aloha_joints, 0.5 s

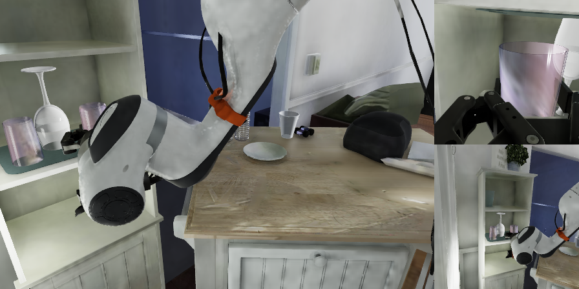R joints 21 22 10 -117 -121 110 141, 709 198 266, 92 -40 0, 40 92 -6, 61. Camera 87 479 496, 61 -68 -40, -74 -67 0
[0.369, 0.386, 0.172, -2.038, -2.119, 1.915, 2.457, 0.69]

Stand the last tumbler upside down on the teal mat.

[0.305, 0.538, 0.135, -1.812, -2.188, 2.017, 2.480, 0.23]
